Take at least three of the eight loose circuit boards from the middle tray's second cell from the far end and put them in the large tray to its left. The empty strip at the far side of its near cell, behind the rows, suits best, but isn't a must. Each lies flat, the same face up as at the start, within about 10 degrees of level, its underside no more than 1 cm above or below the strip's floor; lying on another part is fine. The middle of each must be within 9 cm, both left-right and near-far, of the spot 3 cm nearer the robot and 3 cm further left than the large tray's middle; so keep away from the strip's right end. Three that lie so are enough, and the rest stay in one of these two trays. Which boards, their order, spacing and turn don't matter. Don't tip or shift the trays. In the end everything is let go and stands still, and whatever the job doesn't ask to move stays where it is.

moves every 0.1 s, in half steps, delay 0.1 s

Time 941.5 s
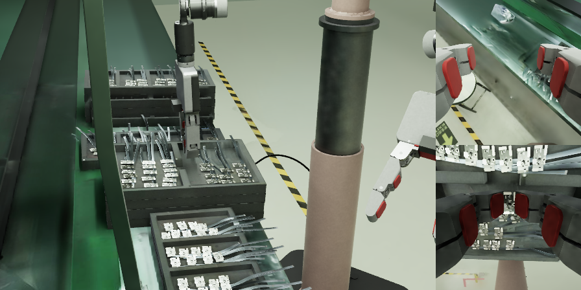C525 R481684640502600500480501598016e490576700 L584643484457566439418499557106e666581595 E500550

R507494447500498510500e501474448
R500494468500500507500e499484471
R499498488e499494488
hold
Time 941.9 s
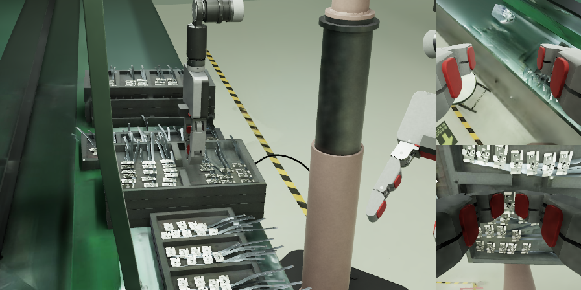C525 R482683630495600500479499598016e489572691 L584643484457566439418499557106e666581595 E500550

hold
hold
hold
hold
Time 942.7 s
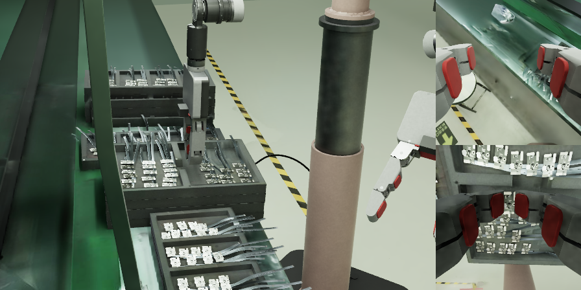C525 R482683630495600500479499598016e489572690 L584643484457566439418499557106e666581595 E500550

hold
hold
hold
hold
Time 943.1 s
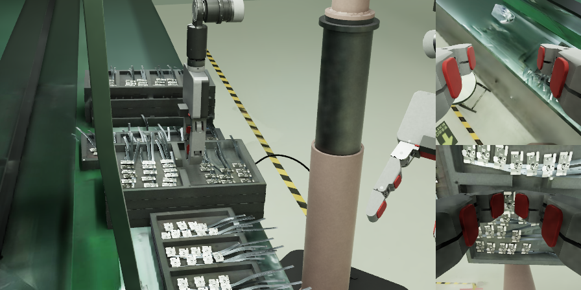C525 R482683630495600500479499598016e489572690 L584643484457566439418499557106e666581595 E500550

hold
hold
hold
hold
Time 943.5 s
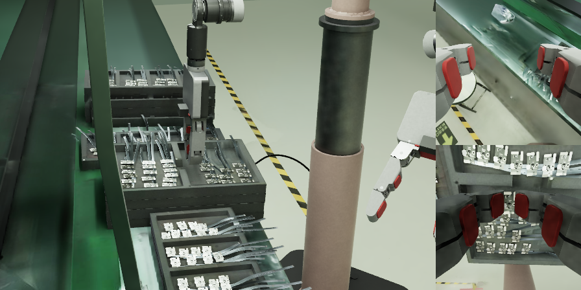C525 R482683630495600500479499598016e489572690 L584643484457566439418499557106e666581595 E500550

hold
hold
hold
hold
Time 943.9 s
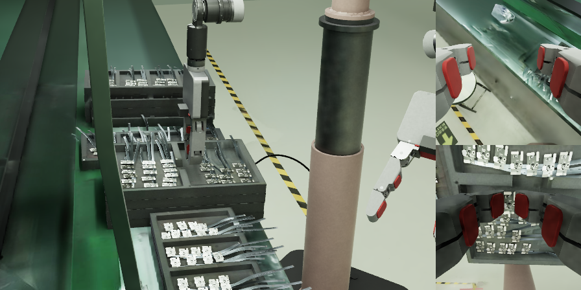C525 R482683630495600500479499598016e489572690 L584643484457566439418499557106e666581595 E500550

hold
hold
hold
hold
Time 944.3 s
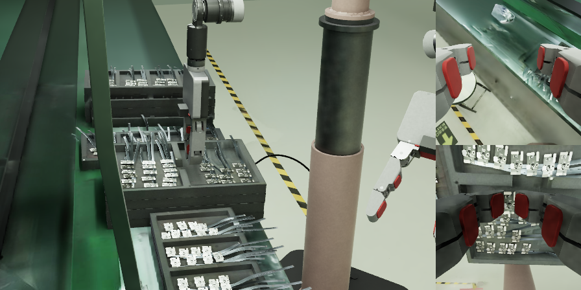C525 R482683630495600500479499598016e489572690 L584643484457566439418499557106e666581595 E500550

hold
hold
hold
hold
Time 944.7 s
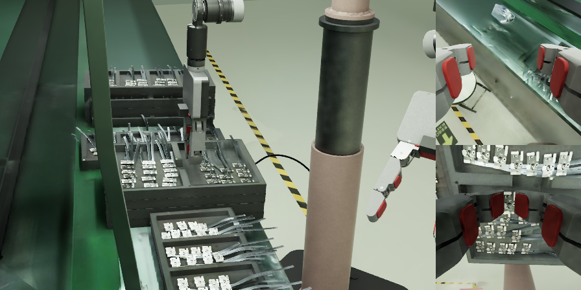C525 R482683630495600500479499598016e489572690 L584643484457566439418499557106e666581595 E500550

hold
hold
hold
hold
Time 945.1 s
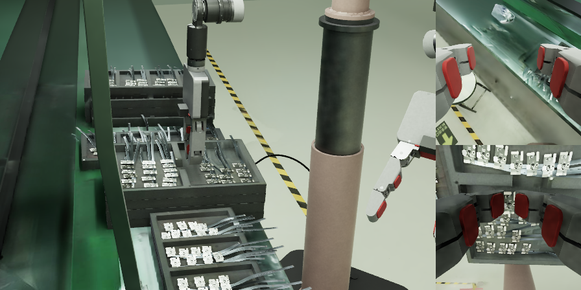C525 R482683630495600500479499598016e489572690 L584643484457566439418499557106e666581595 E500550

hold
hold
hold
hold
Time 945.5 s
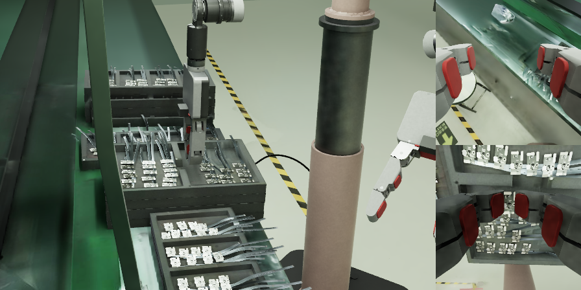C525 R482683630495600500479499598016e489572690 L584643484457566439418499557106e666581595 E500550

hold
hold
hold
hold
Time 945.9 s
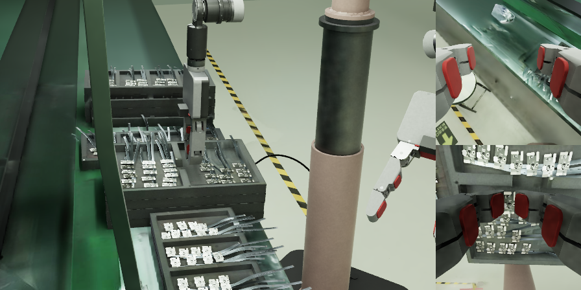C525 R482683630495600500479499598016e489572690 L584643484457566439418499557106e666581595 E500550

hold
hold
hold
hold
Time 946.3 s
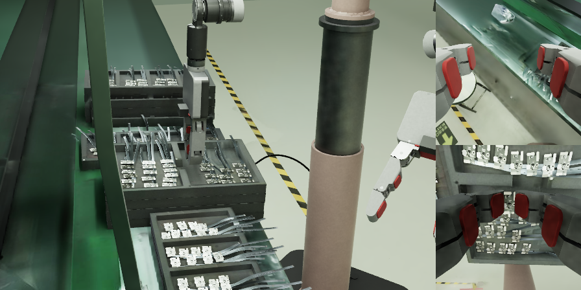C525 R482683630495600500479499598016e490572690 L584643484457566439418499557106e666581595 E500550

hold
R504510499
R509522499498500501500
R509520499
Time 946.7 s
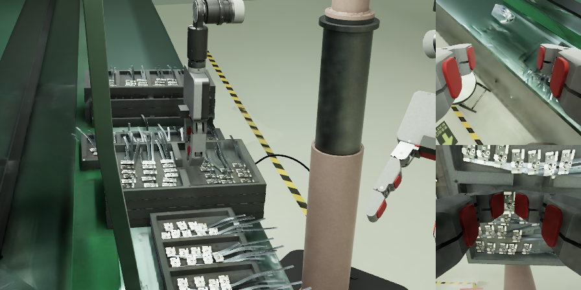C525 R483684629495600499479500598016e490572690 L584643484457566439418499557106e666581595 E500550

R504522502
R501526502
R501528502
R500526500
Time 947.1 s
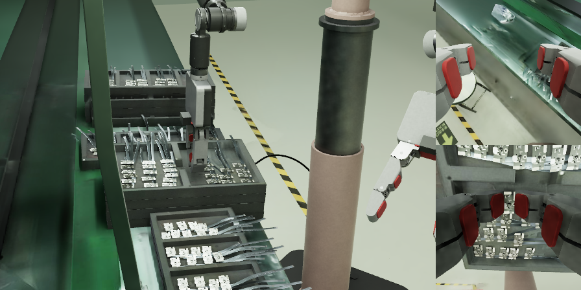C525 R484690630495600499479500598016e491572690 L584643484457566439418499557106e666581595 E500550

R500520500
R500516500
R498510501
R500506500
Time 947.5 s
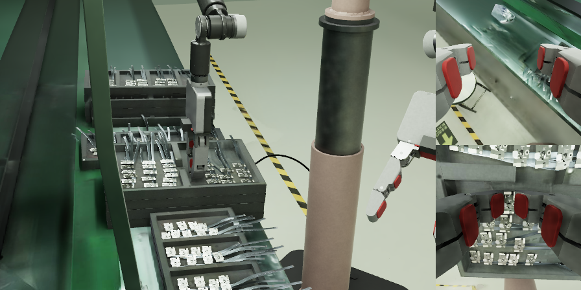C525 R484694630495600499479500598016e492571688 L584643484457566439418499557106e666581595 E500550

hold
hold
R500500500500500500516
R500500500500500500516
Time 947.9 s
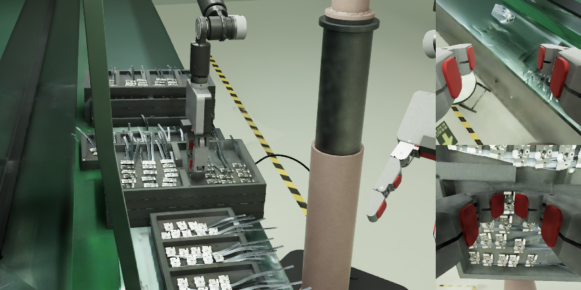C525 R484694630495600499479500598022e492571688 L584643484457566439418499557106e666581595 E500550

R500500500500500500505
R500498500
R500488500
R500478500
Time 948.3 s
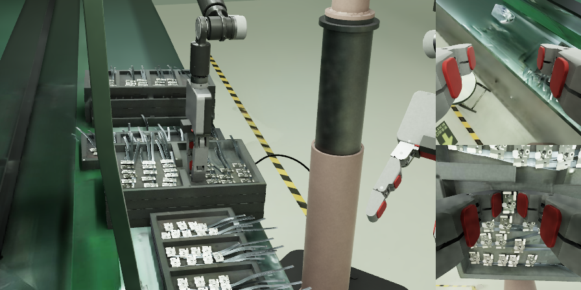C525 R484694630495600499479500598031e492571688 L584643484457566439418499557106e666581595 E500550

R500472500
R500472500
R500482500
R500482500500500500540
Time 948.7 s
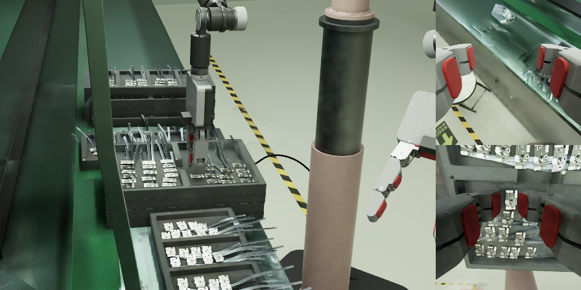C525 R484688629495600499479500598032e491572689 L584643484457566439418499557106e666581595 E500550

R500476500500500500540
R500472500500500500540
R500480500500500500534
R500492500500500500518
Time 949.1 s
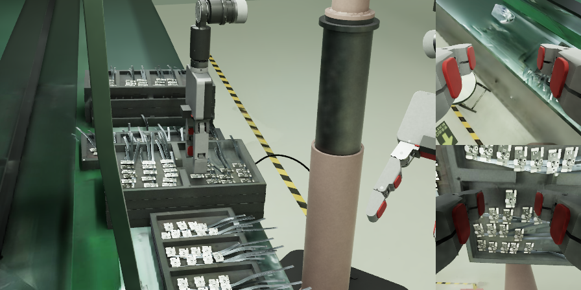C525 R484683629495600499479500598095e491572690 L584643484457566439418499557106e666581595 E500550

hold
hold
hold
hold
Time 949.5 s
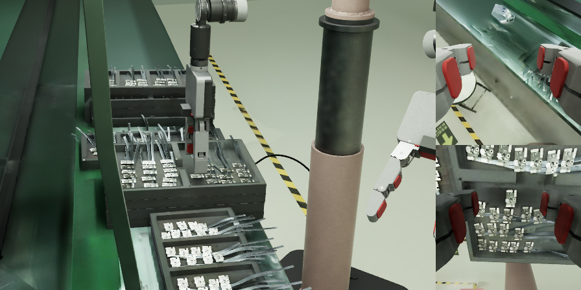C525 R484683629495600499479500598106e491572690 L584643484457566439418499557106e666581595 E500550

hold
hold
hold
hold
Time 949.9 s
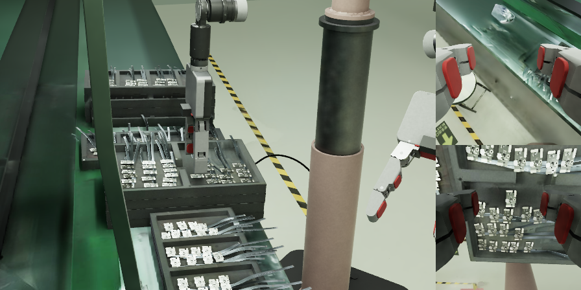C525 R484683629495600499479500598106e491572690 L584643484457566439418499557106e666581595 E500550

hold
hold
hold
hold
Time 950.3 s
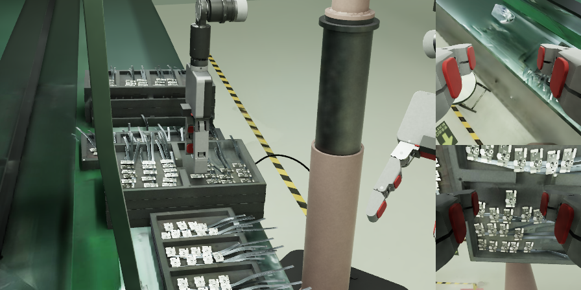C525 R484683629495600499479500598106e491572690 L584643484457566439418499557106e666581595 E500550

hold
hold
hold
hold
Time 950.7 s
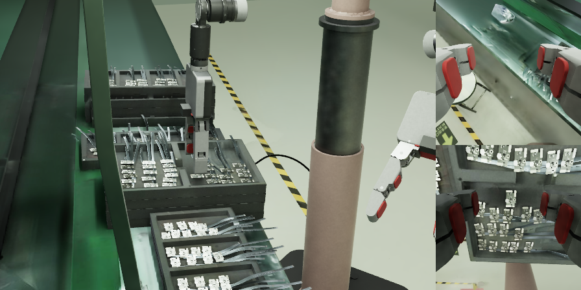C525 R484683629495600499479500598106e491572690 L584643484457566439418499557106e666581595 E500550

hold
hold
hold
hold
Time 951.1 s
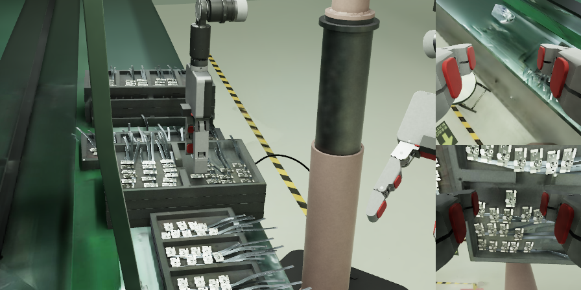C525 R484683629495600499479500598106e491572690 L584643484457566439418499557106e666581595 E500550

hold
hold
hold
hold
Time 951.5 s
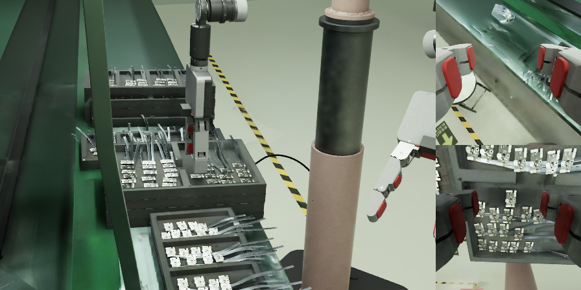C525 R484683629495600499479500598106e491572690 L584643484457566439418499557106e666581595 E500550

hold
hold
hold
hold
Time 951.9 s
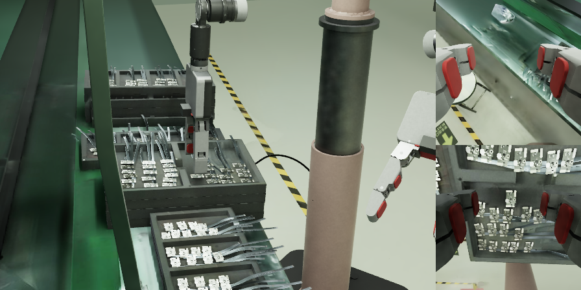C525 R484683629495600499479500598106e491572690 L584643484457566439418499557106e666581595 E500550

hold
hold
hold
hold
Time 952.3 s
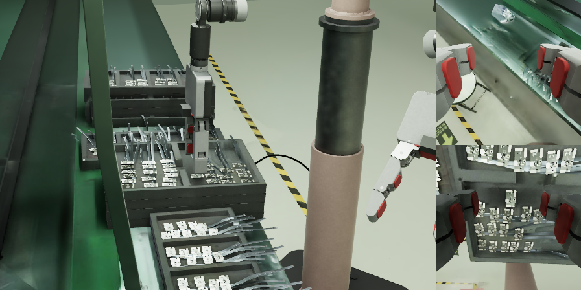C525 R484683629495600499479500598106e491572690 L584643484457566439418499557106e666581595 E500550

hold
hold
hold
hold
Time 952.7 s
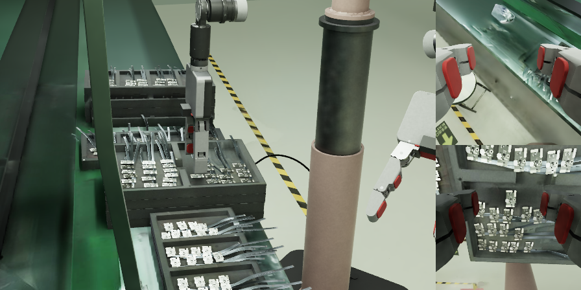C525 R484683629495600499479500598106e491572690 L584643484457566439418499557106e666581595 E500550

hold
hold
hold
hold
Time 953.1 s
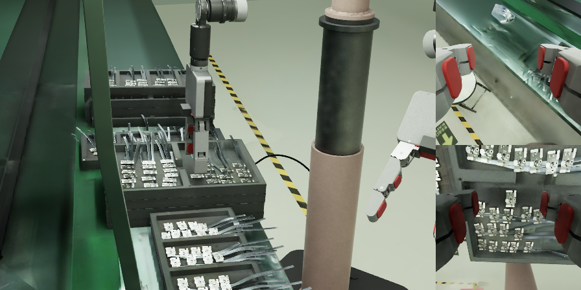C525 R484683629495600499479500598106e491572690 L584643484457566439418499557106e666581595 E500550

hold
hold
R501502504e500504507
R500506522499500496500e499510520
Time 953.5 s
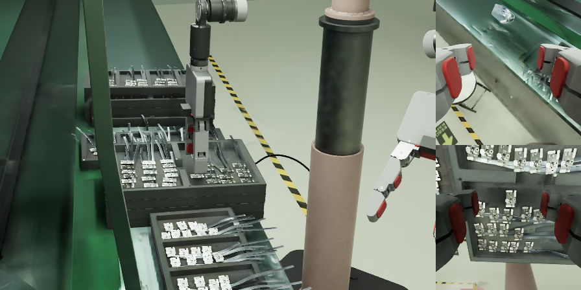C525 R484683629495600499479500598106e490572691 L584643484457566439418499557106e666581595 E500550

R498508543501500492500e497518538
R492508562502502489500e497522551
R480506577501504487500e497526566
R465502593500504490500e496526578
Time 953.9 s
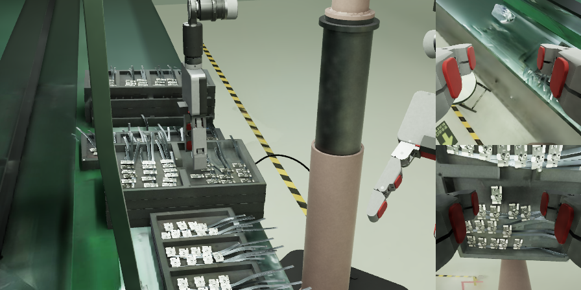C525 R483684639501600499479501598106e490576700 L584643484457566439418499557106e666581595 E500550

R450496603500504493500e497522587
R435488613e501518592
R422478620499504503500e502512594
R416468621498502508500e503506593
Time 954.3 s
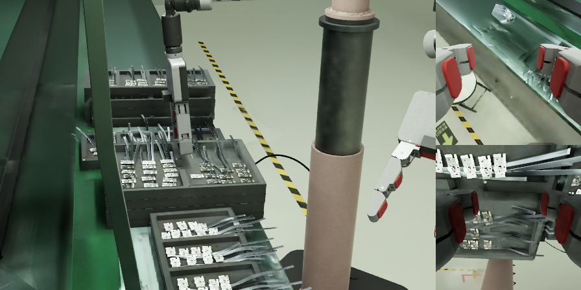C525 R471682661505600499481502598106e490580717 L584643484457566439418499557106e666581595 E500550

R417462619500498510500e503498585
R423458607501498512500e501494572
R433458590501498512500e502492559
R450466569501496509500e501492543
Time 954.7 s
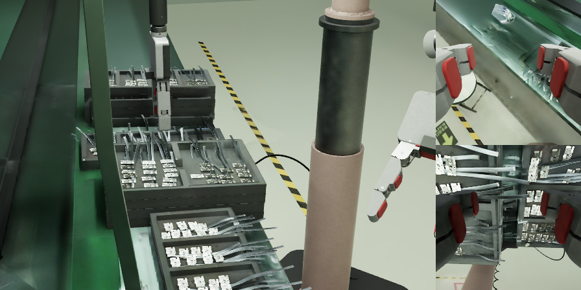C525 R455673685498600499480501598106e490580734 L584643484457566439418499557106e666581595 E500550

R471478539502498506500e500494524
R490492514e500498507
hold
hold
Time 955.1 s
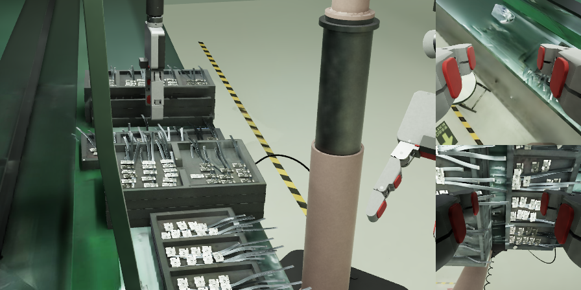C525 R450669692495600499479499598106e491579739 L584643484457566439418499557106e666581595 E500550

hold
hold
hold
hold
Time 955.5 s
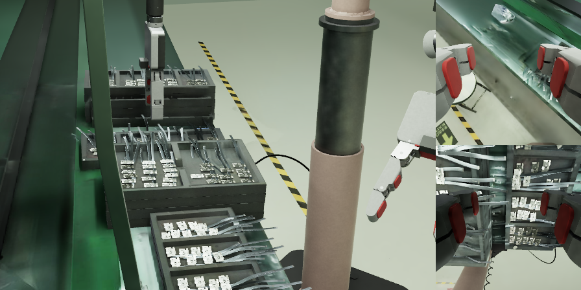C525 R450669692495600499479499598106e491579739 L584643484457566439418499557106e666581595 E500550

hold
hold
hold
hold
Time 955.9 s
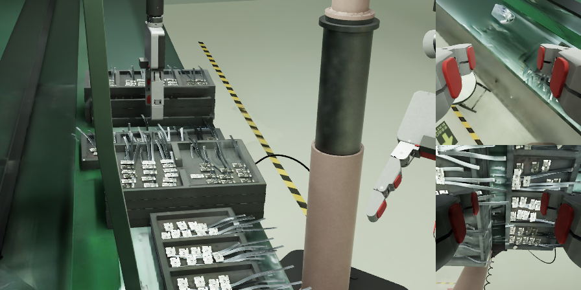C525 R450669692495600499479499598106e491579739 L584643484457566439418499557106e666581595 E500550

hold
hold
hold
hold
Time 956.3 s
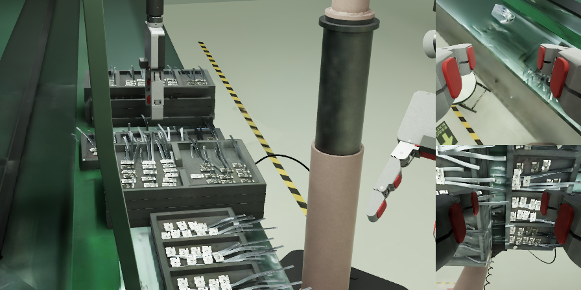C525 R450669692495600499479499598106e491579739 L584643484457566439418499557106e666581595 E500550

hold
hold
hold
hold
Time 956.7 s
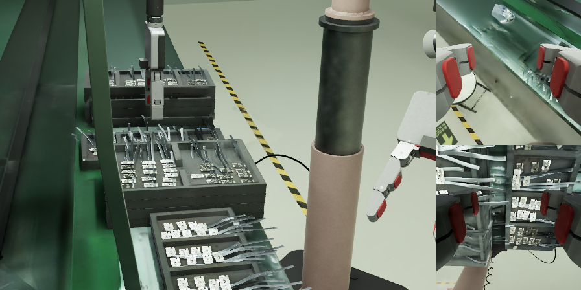C525 R450669692495600499479499598106e491579739 L584643484457566439418499557106e666581595 E500550

hold
hold
hold
hold
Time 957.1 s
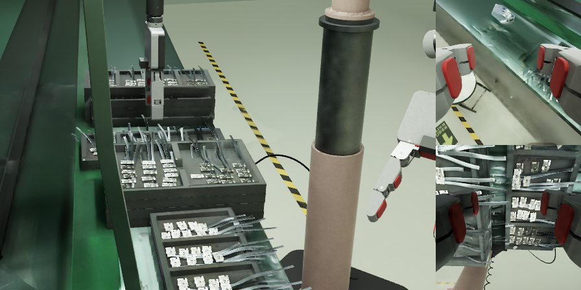C525 R450669692495600499479499598106e491579739 L584643484457566439418499557106e666581595 E500550

hold
hold
hold
hold
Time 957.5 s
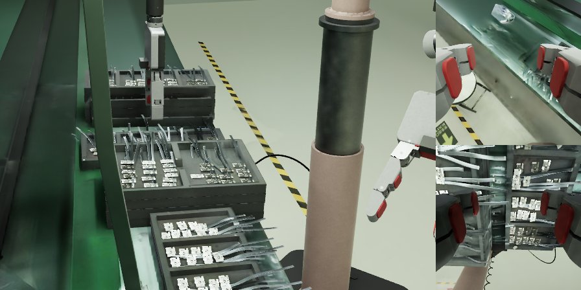C525 R450669692495600499479499598106e491579739 L584643484457566439418499557106e666581595 E500550

hold
hold
hold
hold
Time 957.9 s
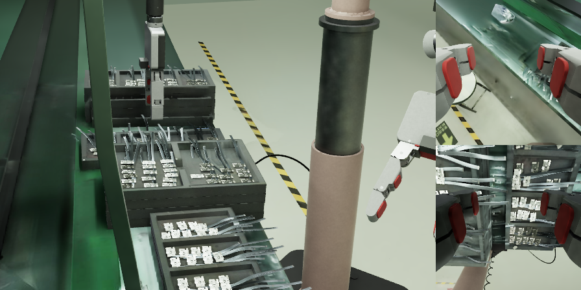C525 R450669692495600499479499598106e491579739 L584643484457566439418499557106e666581595 E500550

hold
hold
hold
hold
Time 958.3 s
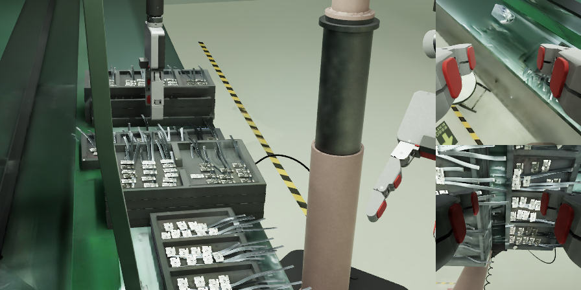C525 R450669692495600499479499598106e491579739 L584643484457566439418499557106e666581595 E500550

hold
hold
hold
hold
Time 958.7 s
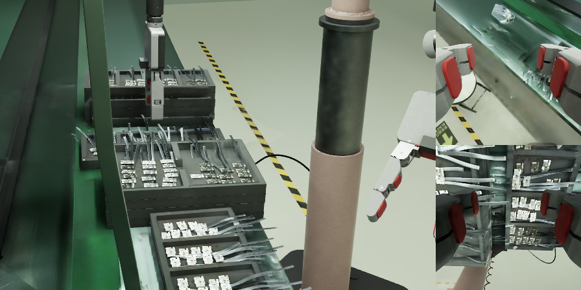C525 R450669692495600499479499598106e491579739 L584643484457566439418499557106e666581595 E500550

hold
hold
hold
hold
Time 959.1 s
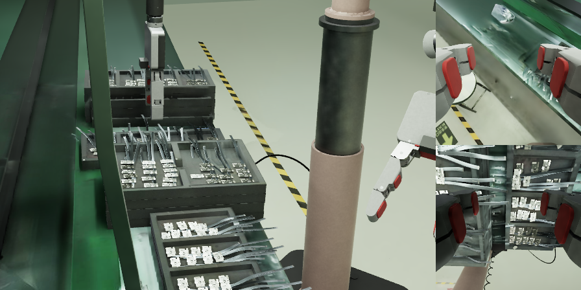C525 R450669692495600499479499598106e491579739 L584643484457566439418499557106e666581595 E500550

hold
hold
hold
hold
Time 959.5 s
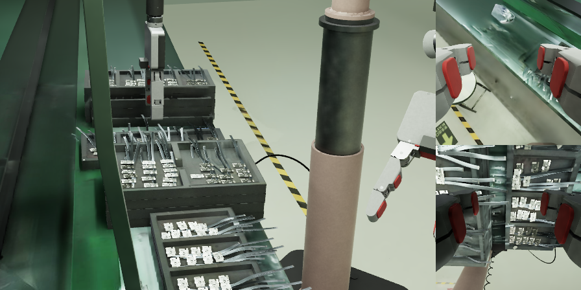C525 R450669692495600499479499598106e490579739 L584643484457566439418499557106e666581595 E500550

R499504498e497498502
R498518494499496498500e489496505
R495536493499490496500e480492509
R495550496501488494500e469488512
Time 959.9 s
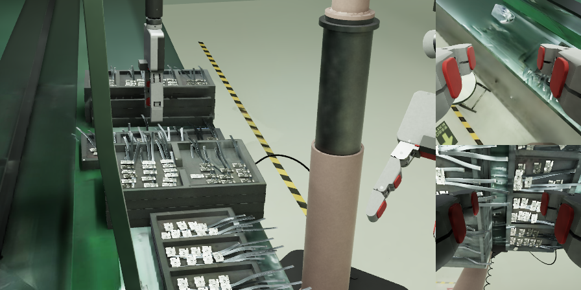C525 R449672691496600499477500597106e489578740 L584643484457566439418499557106e666581595 E500550

R492562503501490494500e464484515
R488570514501492494500e459480519
R481574528501496494500e455476519
R469572543e455472519
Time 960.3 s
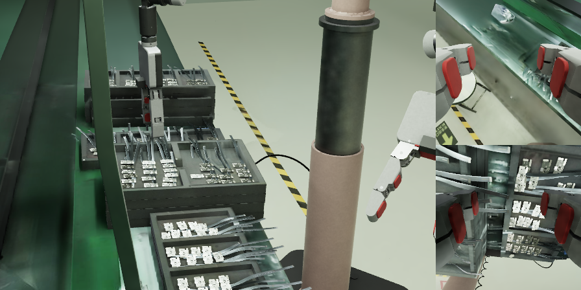C525 R448686692500600498470502595106e481575743 L584643484457566439418499557106e666581595 E500550

R455566558502504499500e454470518
R443556569501508502500e456470514
R429544574503512505500e460470513
R425532574503512508500e464472508
